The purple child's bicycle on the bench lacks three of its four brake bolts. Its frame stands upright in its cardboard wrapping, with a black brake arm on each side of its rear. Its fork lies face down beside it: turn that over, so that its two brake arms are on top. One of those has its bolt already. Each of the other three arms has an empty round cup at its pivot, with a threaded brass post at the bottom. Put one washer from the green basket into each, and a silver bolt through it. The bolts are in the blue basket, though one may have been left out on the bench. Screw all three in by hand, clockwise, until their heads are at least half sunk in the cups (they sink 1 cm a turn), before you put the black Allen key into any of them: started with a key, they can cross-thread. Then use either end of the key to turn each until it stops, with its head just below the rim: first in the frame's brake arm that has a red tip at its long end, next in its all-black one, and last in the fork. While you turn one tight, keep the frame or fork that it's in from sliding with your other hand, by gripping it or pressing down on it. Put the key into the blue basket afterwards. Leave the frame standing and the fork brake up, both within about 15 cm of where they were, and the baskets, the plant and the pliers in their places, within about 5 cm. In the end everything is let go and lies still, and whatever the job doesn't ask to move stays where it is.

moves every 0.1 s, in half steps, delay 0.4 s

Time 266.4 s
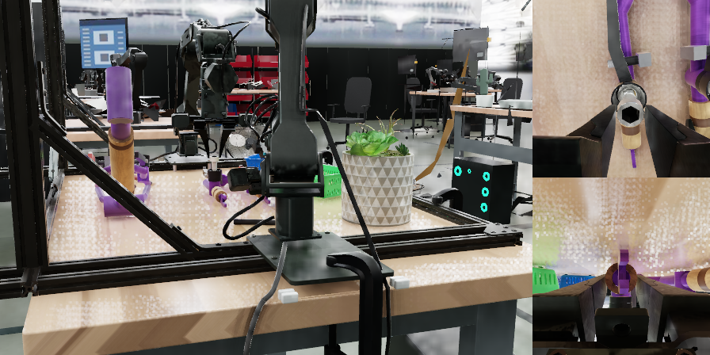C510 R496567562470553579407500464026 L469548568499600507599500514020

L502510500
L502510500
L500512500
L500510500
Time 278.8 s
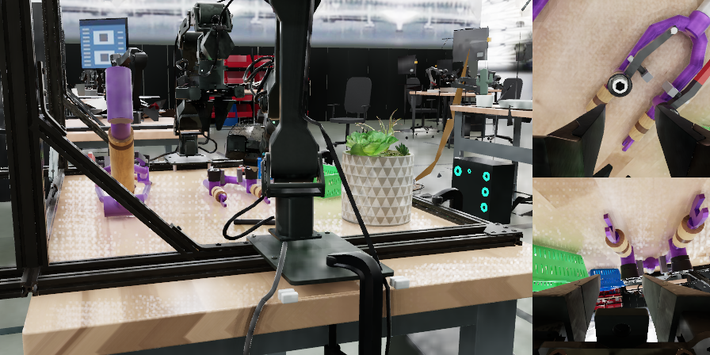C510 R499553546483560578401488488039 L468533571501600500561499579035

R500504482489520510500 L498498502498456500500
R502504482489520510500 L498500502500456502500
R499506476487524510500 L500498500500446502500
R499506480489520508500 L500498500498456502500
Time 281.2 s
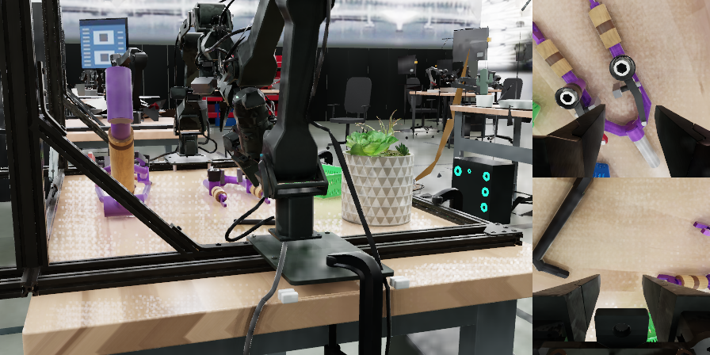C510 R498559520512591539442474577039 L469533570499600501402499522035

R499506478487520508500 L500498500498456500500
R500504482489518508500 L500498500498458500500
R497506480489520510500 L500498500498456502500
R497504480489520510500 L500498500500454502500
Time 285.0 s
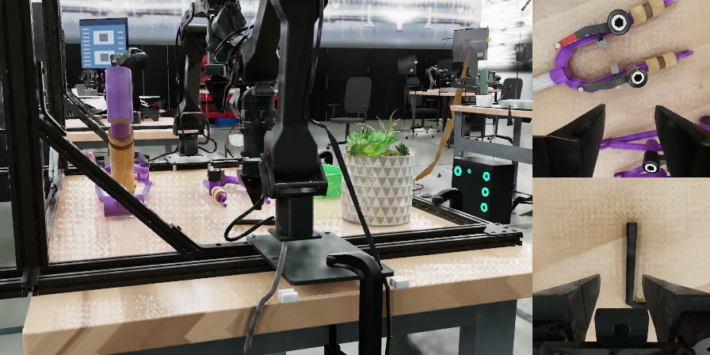C510 R496563500500600499509501600039 L475521577501599485498485401035

L502486514492488503500
L500496502
hold
hold
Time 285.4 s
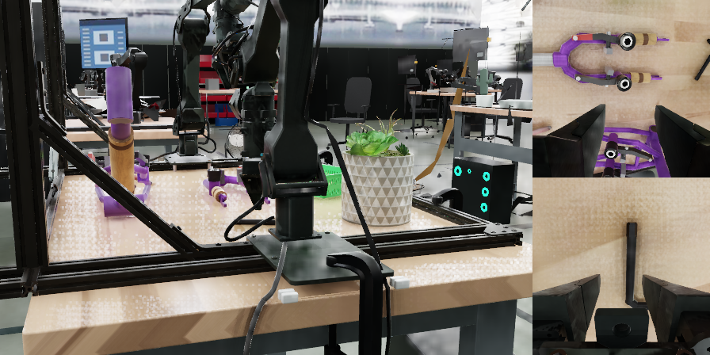C510 R496563500500600499509501600039 L479507588507594467536467413035

hold
hold
hold
hold
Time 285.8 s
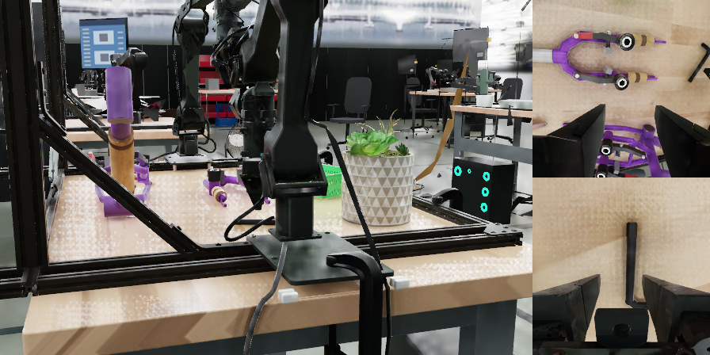C510 R496563500500600499509501600039 L479506589507594466536466413035

R497512506
R490534517
R488542516
R493526507
R498508502
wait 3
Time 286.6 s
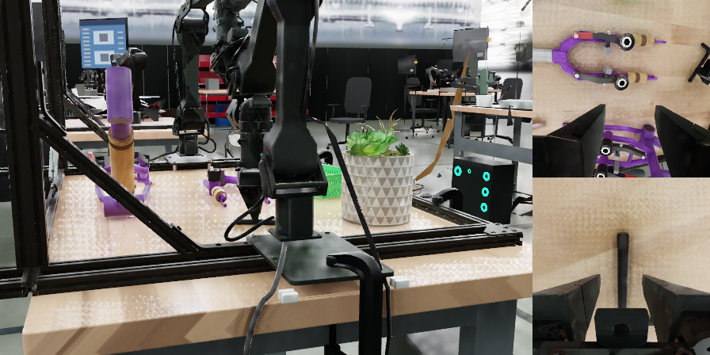C510 R494568503500600500508500600039 L479506589507594466536466413035

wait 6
R500502500
R500506502
R500508500
R500508500
R500508502
R500508500
R500508500
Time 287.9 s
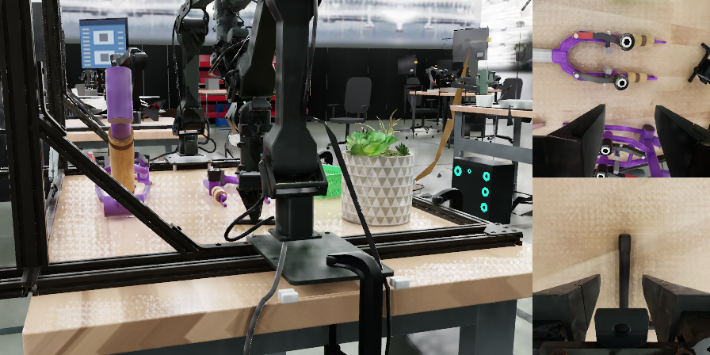C510 R494569502500600499509501600039 L479506589507594466536466413035

R500508500
R500508500
R500508502
R500500500
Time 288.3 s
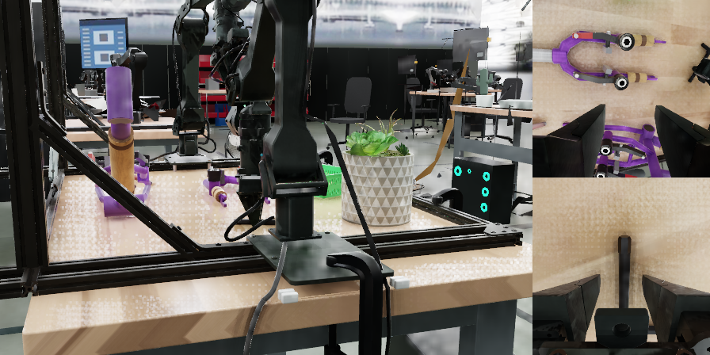C510 R494571502500600499509501600039 L479506589507594466536466413035

R500500500
R495502511
R497500506
R500498502
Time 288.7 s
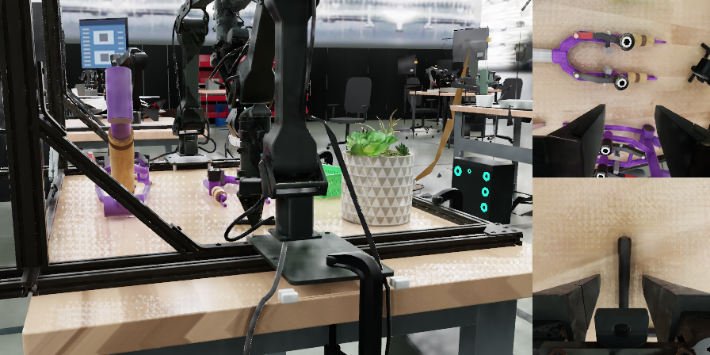C510 R494572502500600499508501600039 L479506589507594466536466413035

R497498505
R500500500500500500461
R500500502500500500461
R500500500500500500473
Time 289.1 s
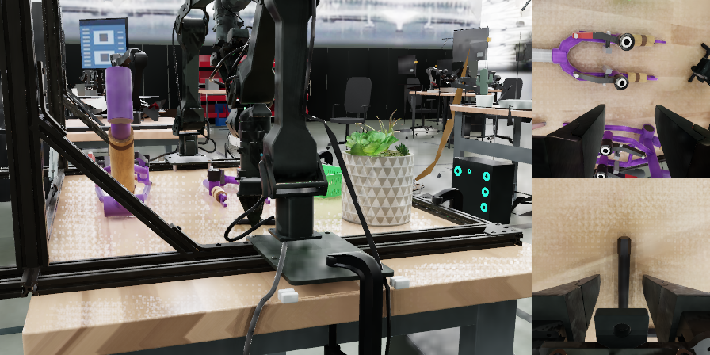C510 R494572502500600499508501600039 L479506589507594466536466413035

R500498502500500500491
R500500500500500500491
R500500500500500500492
hold
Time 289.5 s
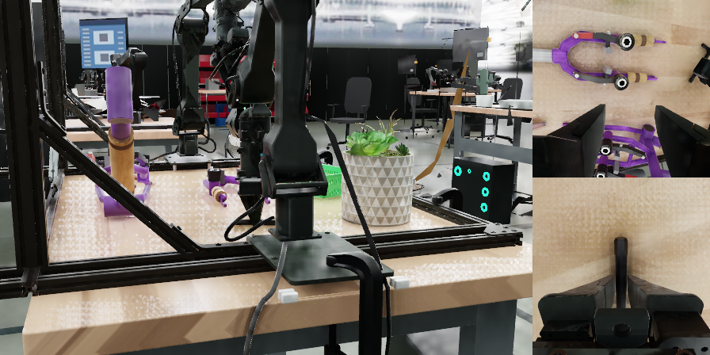C510 R494572503500600499508501600010 L479506589507594466536466413035

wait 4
R500452500
R500406498
R499426496500466500491
R500476498500430498491
R500500502502412498491
R500500502500412498491
R500502500500448500491
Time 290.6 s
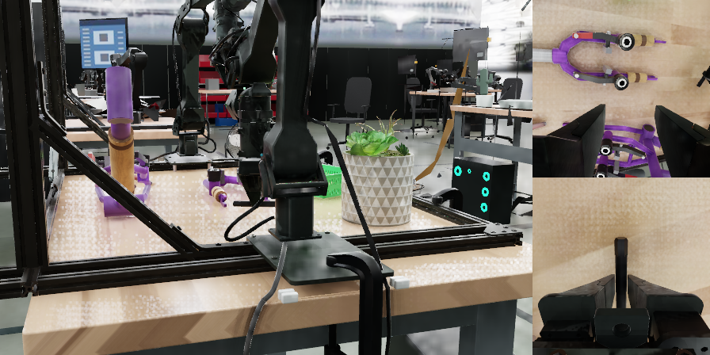C510 R494561502500600498506502600010 L479506589507594466536466413035

R500502500500482500491
hold
hold
hold
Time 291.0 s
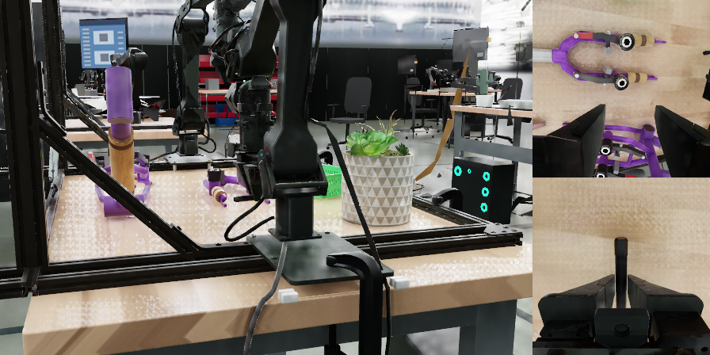C510 R494560503500600498453502588010 L479506589507594466536466413035

hold
R499500504502498502491
R495500519506492503491
R487500538513484506491
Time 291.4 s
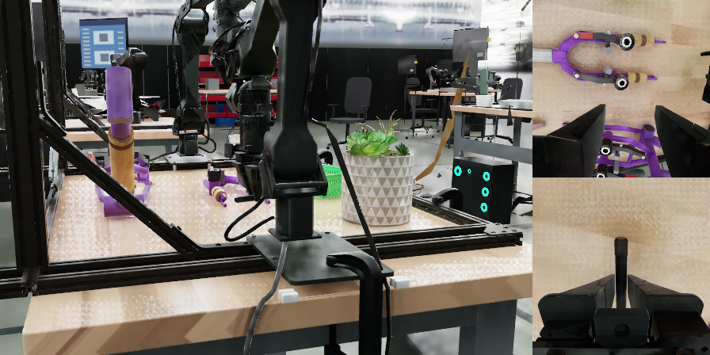C510 R495560503500600498450501587010 L479506589507594466536466413035

R480498559521478507491
R476494576527472508491
R474490592536464509491
R474484603542460508491
R471478611545456504491
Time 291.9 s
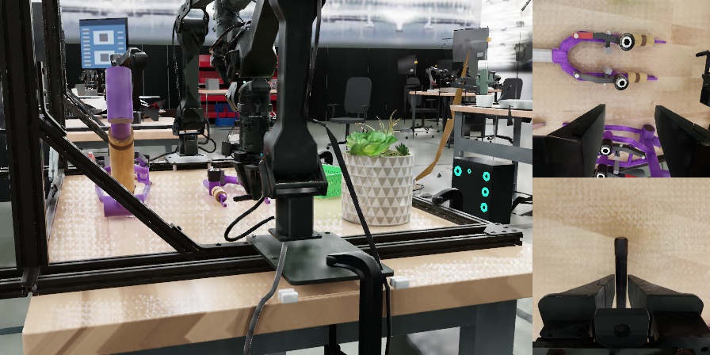C510 R493560508497600504444495583010 L479506589507594466536466413035

R472468617550454499491
R474460621554454497491
R476452618557454492491
R479444614561456486491
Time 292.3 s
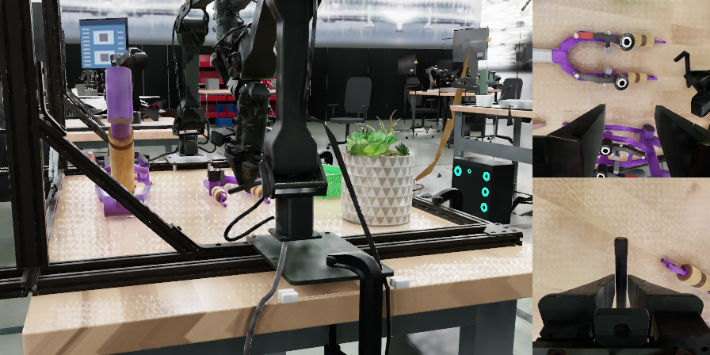C510 R488559527487596527427473562010 L479506589507594466536466413035

R482438605560460482491
R487436597560464480491
R488434588560466478491
R492436576555472476491
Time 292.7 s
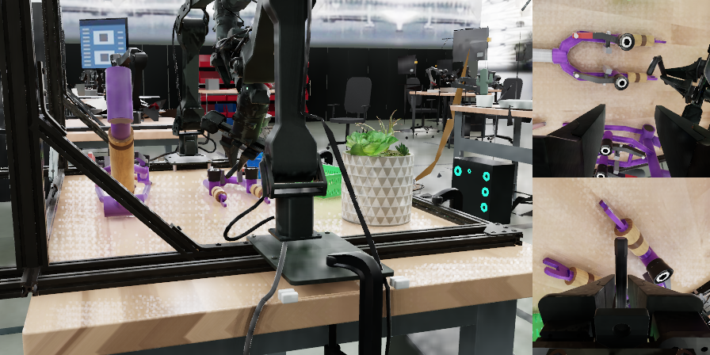C510 R483551551476581554411459522010 L479506589507594466536466413035

R495440563549478477491
R499446551543482478491
R501456538536486481491
R502466526526490486491
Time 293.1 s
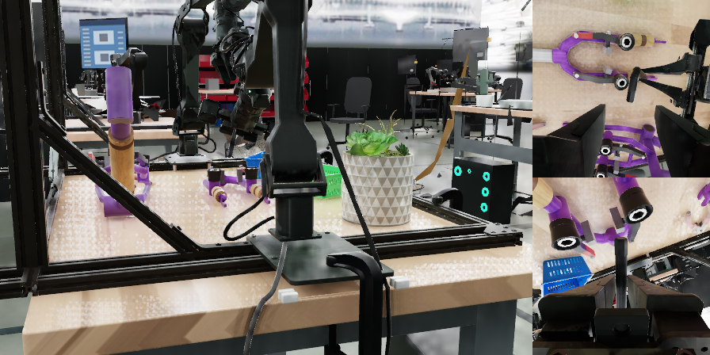C510 R480539571469558575406471484010 L479506589507594466536466413035

R500482516515494492491
R499492506
hold
hold
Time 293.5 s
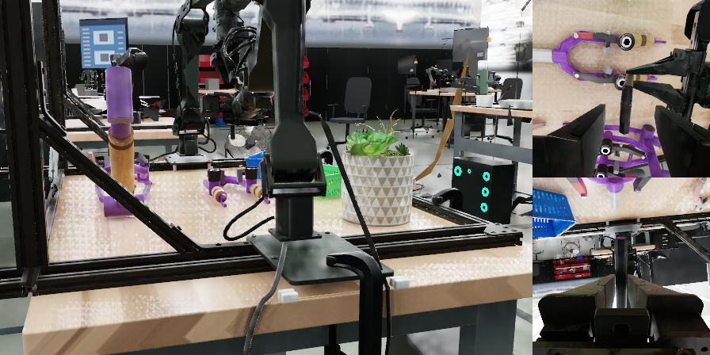C510 R480529581466540585406491466010 L479506589507594466536466413035

hold
hold
hold
hold
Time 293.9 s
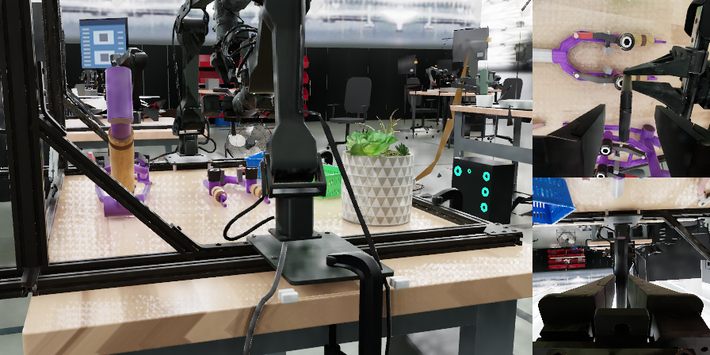C510 R480528582465537586407495464010 L479506589507594466536466413035

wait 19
L503516494498500498500
L509550481496502499500
L513578474494502497500
L509568481494500497500
L505534493
L502506498
hold
hold
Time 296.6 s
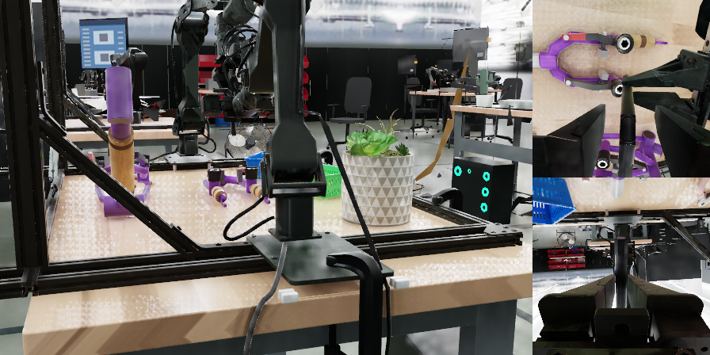C510 R480528582465537586407495464010 L480517585507593463536463414035

hold
L500500500500500500465
L500500500500500500465
L500500500500500500478
L500500500500500500491
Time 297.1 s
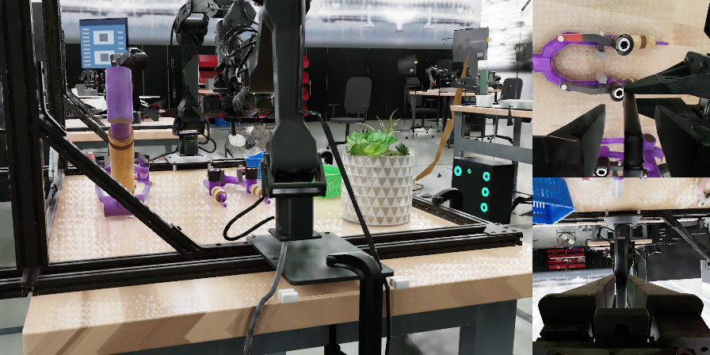C510 R480528582465537586407495464010 L480519585508592462535462415035

L500500500500500500491
L500500500500500500491
hold
hold
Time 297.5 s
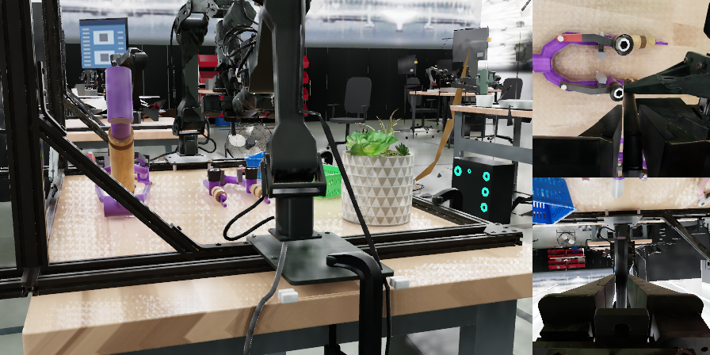C510 R480528582465537586407495464010 L480519585508592462535462415011

hold
hold
R500502500498500500540
R500502502500502500540
R500498502500500500540
R502500500500500500532
R500502500500500500518
R500502500500500500509
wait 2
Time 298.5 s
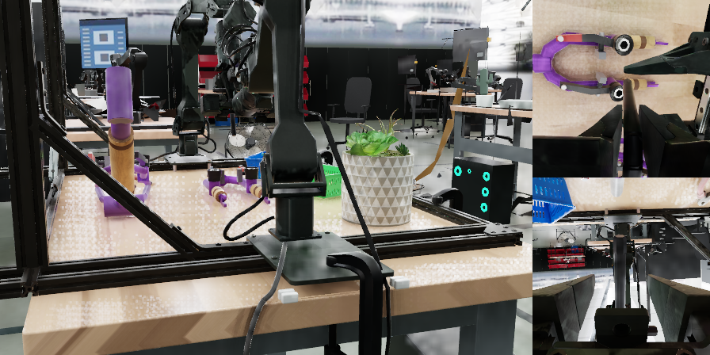C510 R480527582465537586407494464059 L480519585508592462535462415011

hold
hold
hold
hold
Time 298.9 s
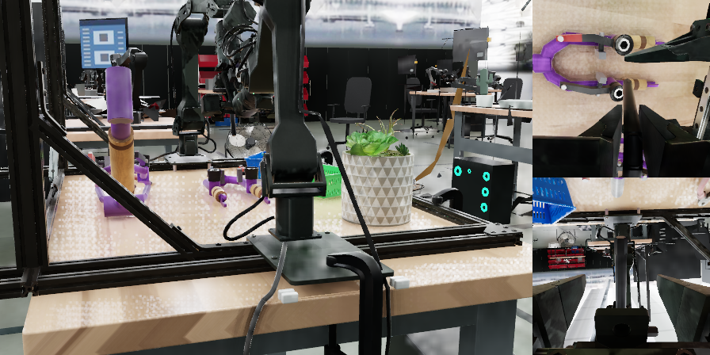C510 R480528582465537586407495464068 L480519585508592462535462415011

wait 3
L490476530
L480454557
L476442572
L474444574
L486466542
L496488513
hold
hold
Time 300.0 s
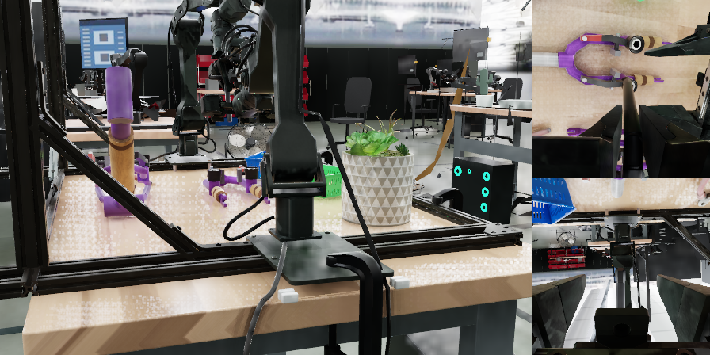C510 R480528582465537586407495464068 L477510596508592462536462415011

hold
R494500497498500502500
R478496487493498509500
R456494472484494514500
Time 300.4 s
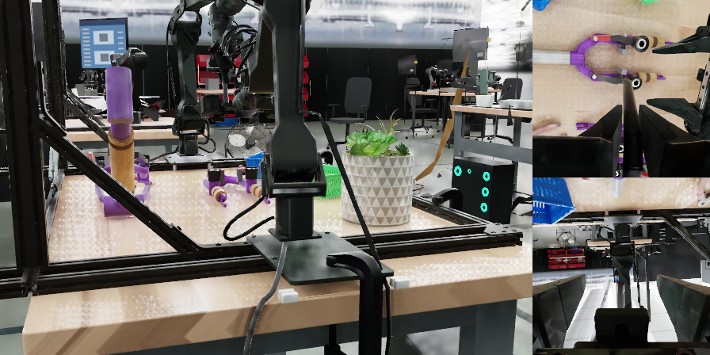C510 R479528582465537586407495464068 L475507599508592462536462415011

R439494456477492521500
R423492442469492526500
R415490425462490531500
R411490409456490532500
R411488395452492531500
R416486384447494527500
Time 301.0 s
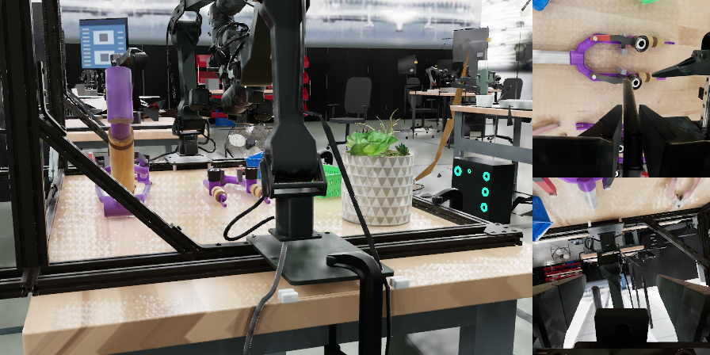C510 R470527576458543580409480463068 L475507599508592462536462415011

R424486375445496526500
R435486368442496522500
R450488368444498518500
R463488374447500513500
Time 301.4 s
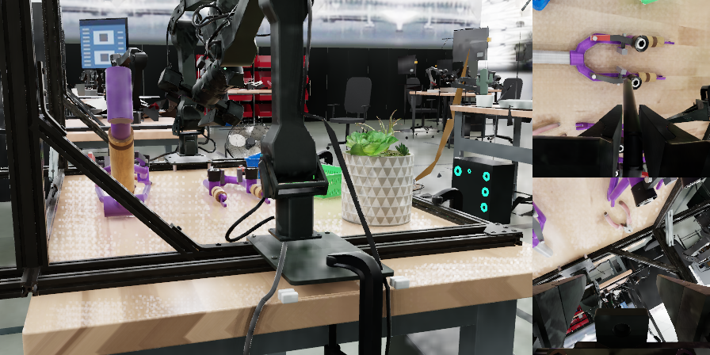C510 R452525557444555562418451470068 L475507599508592462536462415011

R476488382453502508500
R486488395458502506500
R492490414466502503500
R498492438474502502500
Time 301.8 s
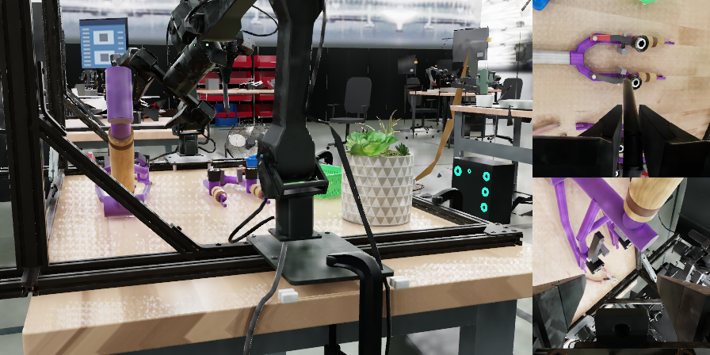C510 R440523531435566538427432492068 L475507599508592462536462415011

R499494462486502500500
R500496486
hold
hold
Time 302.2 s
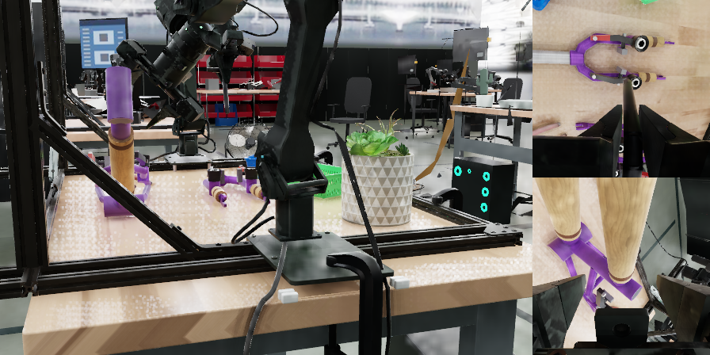C510 R437521511434572521429431512068 L475507599508592462536462415011

hold
hold
hold
R488510504
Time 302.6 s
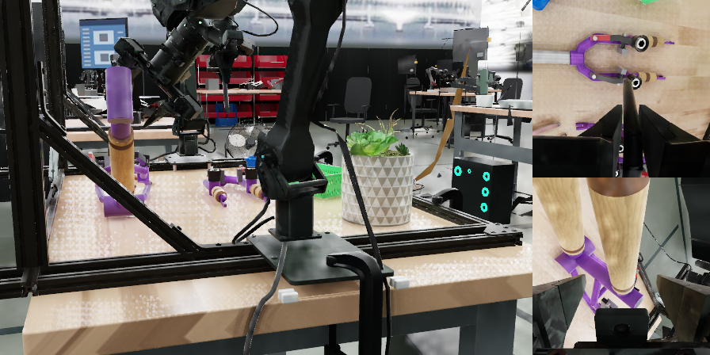C510 R437521508434573519429432516068 L475507599508592462536462415011

R467532511
R463542511
R478526505
R494506501
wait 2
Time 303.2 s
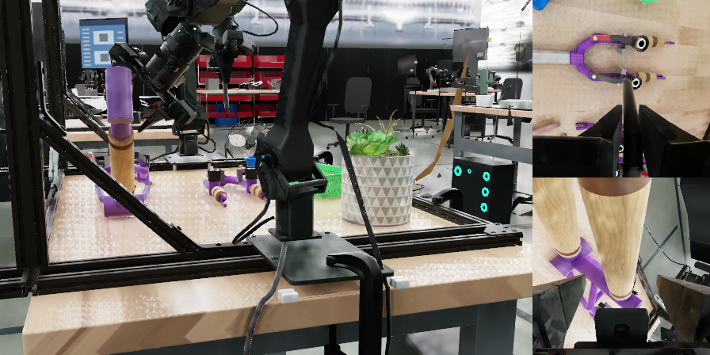C510 R434524509434573519429431515068 L475507599508592462536462415011

hold
R498504502
R496504503
R496506503
R494508503
R494510501
R494508501
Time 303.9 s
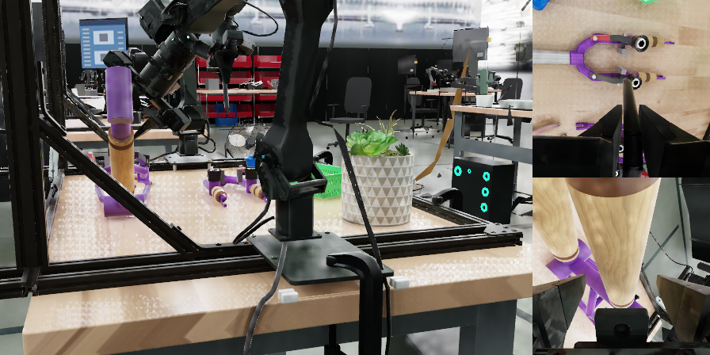C510 R432526509434573519429431515068 L475507599508592462536462415011

R498504500498500500460
R500502500498500500460
R500500500500500500460
R500502500500500500463
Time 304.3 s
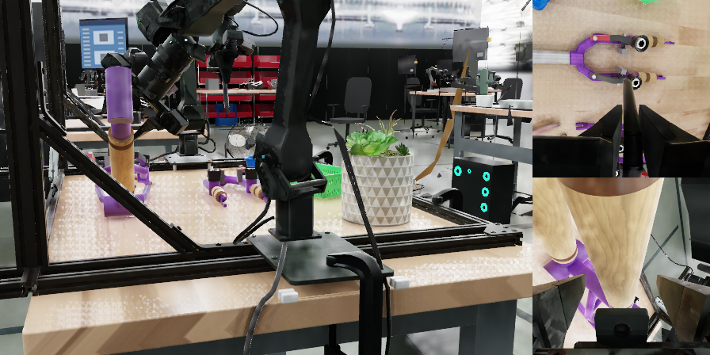C510 R431527510434573519429431515068 L475507599508592462536462415011

R500500500500500500467
R500502498500500500467
R500500500500500500467
hold
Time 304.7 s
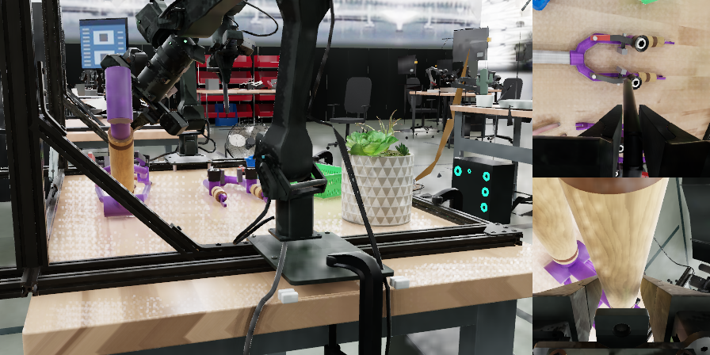C510 R430528510434573518429432515034 L475507599508592462536462415011

hold
hold
hold
L495502495502502500491
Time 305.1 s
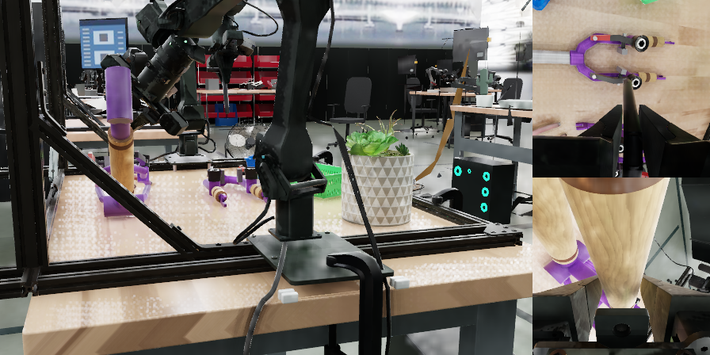C510 R430528510434573519429431515034 L475507599508592462536462415011

L480506474504506499491
L458512447506510499491
L433518426506514497491
L407526412505518495491
L380532405507520493491
L358536408505520491491
L340538421503522492491
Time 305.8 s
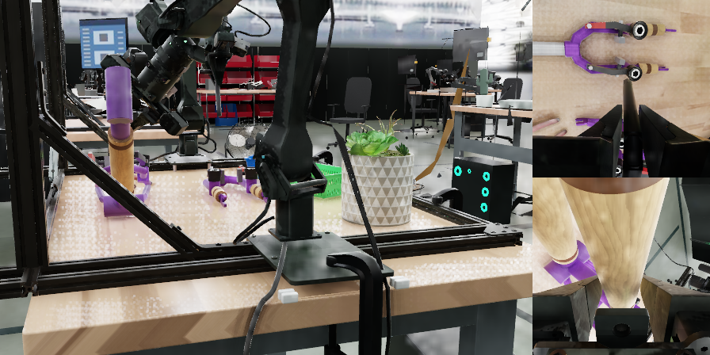C510 R430528510434573519429431515034 L469509592506593464530464412011

L332538438501522492491
L335538458499520492491
L353534476499516492491
L385528487497512494491
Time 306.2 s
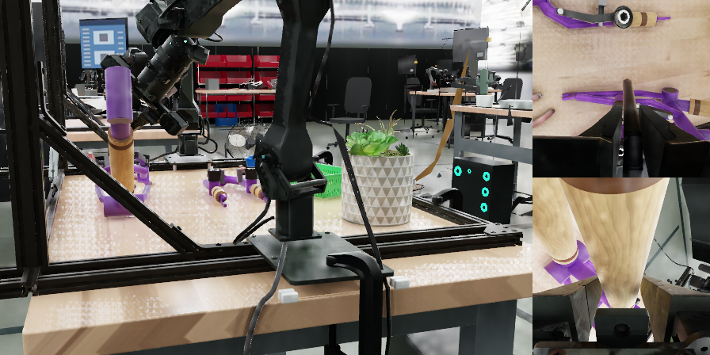C510 R430528510434573519429431515034 L440517572507594467513467407011

L430516493497508496491
L473506498
L496500499
hold
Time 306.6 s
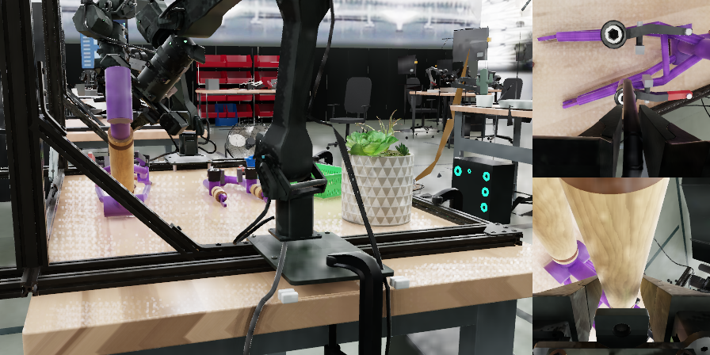C510 R430528510434573519429431515034 L411524566508594466500466406011

hold
hold
hold
L500504500
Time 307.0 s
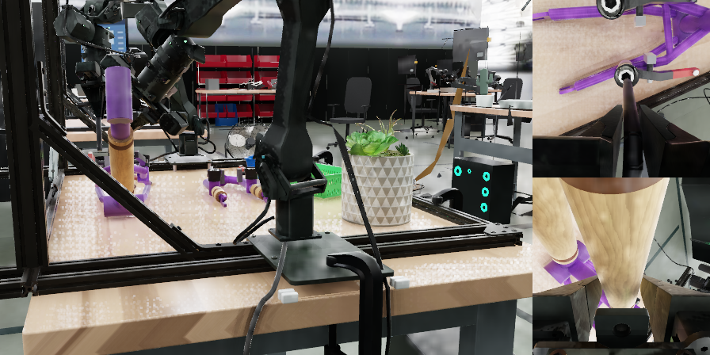C510 R430528510434573519429431515034 L407525566508594466498466406011

L502508498
L501510496
L501510496
L502510498
L500508498
L500506498
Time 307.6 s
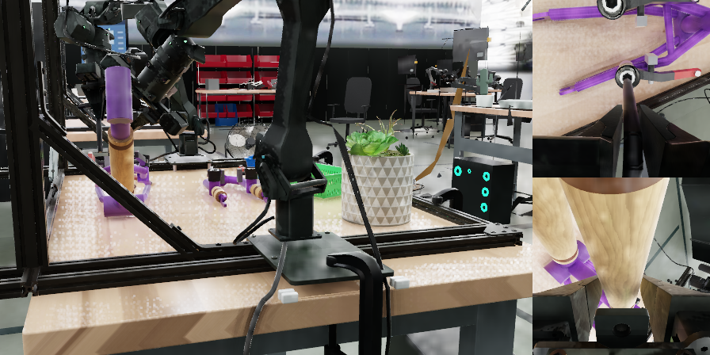C510 R430528510434573519429431515034 L407526566508594466498466406011

L501508496
L501510496
L501510496
L501512496
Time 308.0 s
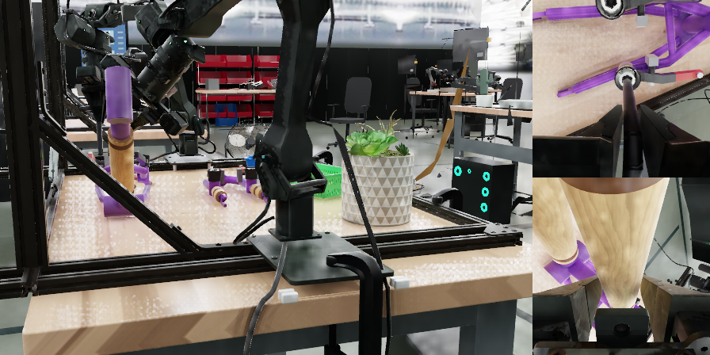C510 R430528510434573519429431515034 L408528565508593465498465406011

L500512498
L500508498
hold
hold
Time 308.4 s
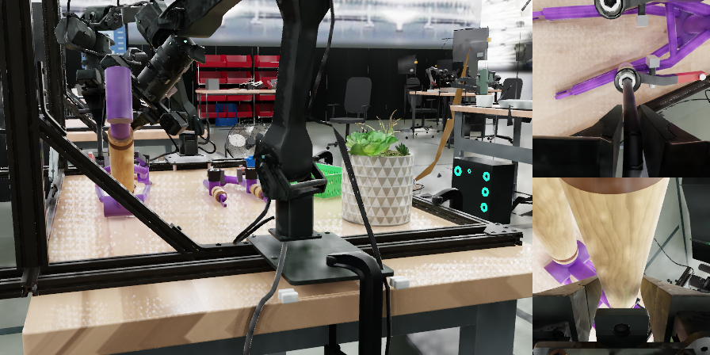C510 R430528510434573519429431515034 L408530564508593465498465406011

hold
hold
L502500500504542483491
L502502500508584467491
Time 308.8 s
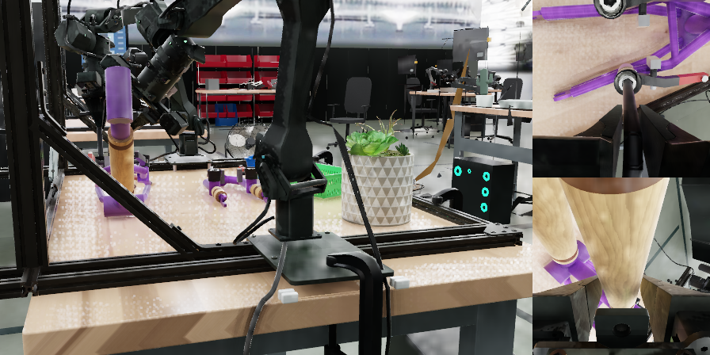C510 R430528510434573519429432515034 L408531564508593465498465406011

L500502498508606456491
L500502500508606456491
L498502500510606458491
L500502500510608458491
L500502500508606458491
L500502500508606458491
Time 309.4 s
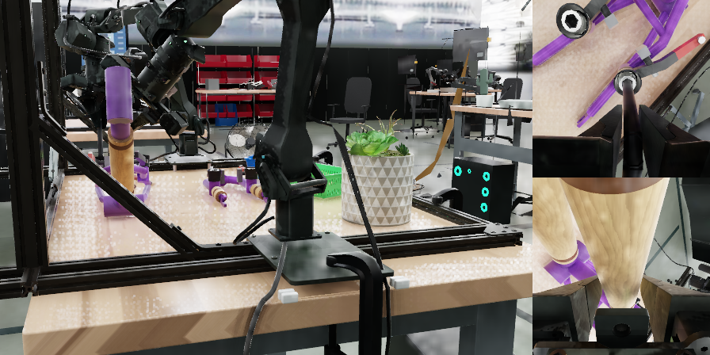C510 R430528510434573519429432515034 L408530563508594466435479427011

L500502500510608456491
L500502500508606458491
L500504500508606458491
L500504502510606456491
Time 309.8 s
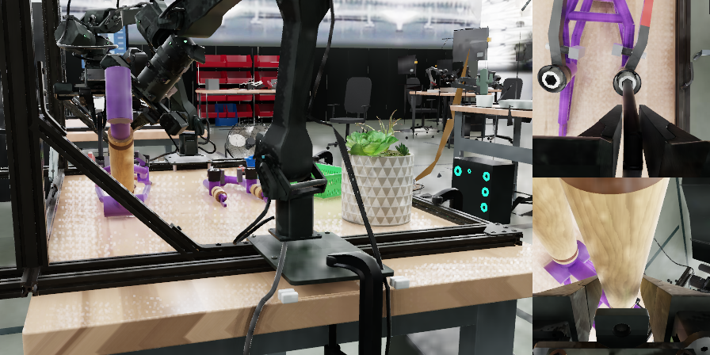C510 R430528510434573519429432515034 L407531562507594467400505491011

L500500500508578469491
L500500500500500500491
L500500500500500500490
L498500500501510496490
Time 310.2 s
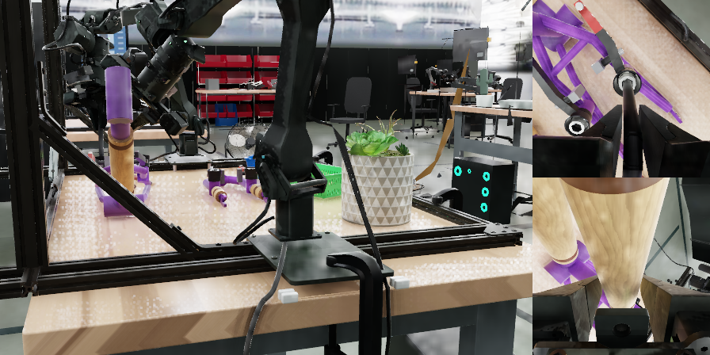C510 R430528510434573519429432515034 L407531562508594467420525554011

L498500500501518494490
hold
hold
hold
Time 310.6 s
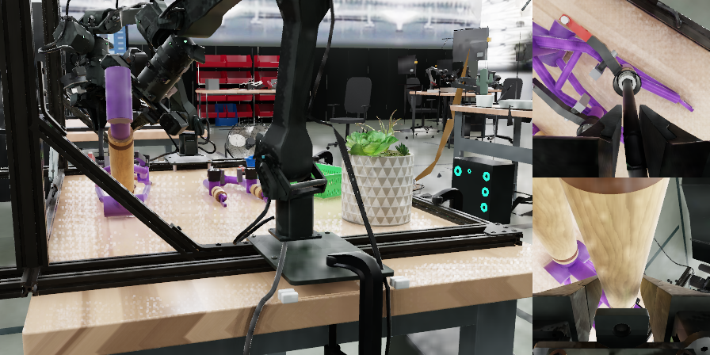C510 R430528510434573519429432515034 L406531562508594468432529568011

hold
L500500500501488504490
L500500500499478508490
L497476508499482506490
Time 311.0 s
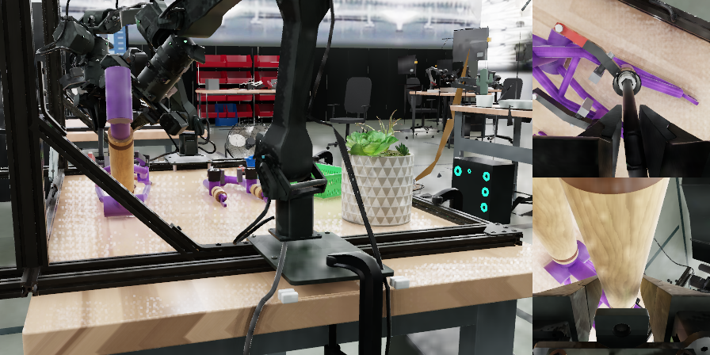C510 R430528510434573519429432515034 L406531562508594468436530571011

L497452521500494502490
L496462515496466515490
L499486504492428529490
L502500498493408537490
L500498500493410535490
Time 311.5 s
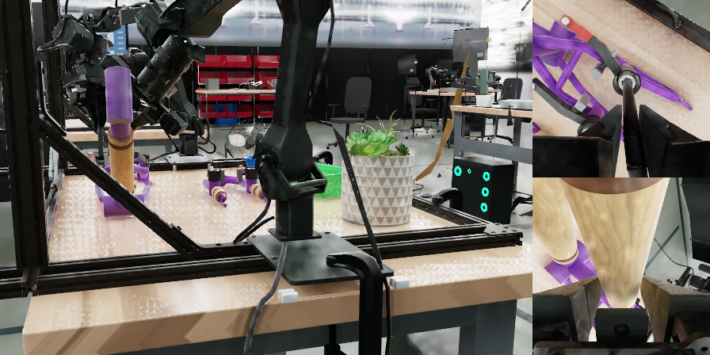C510 R430528510434573519429432515034 L406529563509595468428528564011

L500498500493410535490
L500500500493410535490
L500500500495446523490
L500500500499482508490
